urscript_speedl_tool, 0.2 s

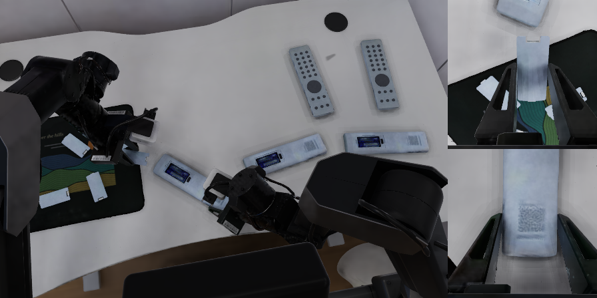R -8 764 151, -56 76 32, 50 0 86, 49. L -186 712 230, 30 94 -16, -16 -12 -98, 27. Camera 778, 0 95 32, 100 0 0

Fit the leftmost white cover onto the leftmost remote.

speedl(in_tool([0.000, 0.000, 0.000, 0.00, 0.00, 0.00]), a=5) # right
rq_move(157) # right
speedl(in_tool([0.057, -0.006, 0.025, -0.03, 0.17, 0.70]), a=5) # left
rq_move(199) # left
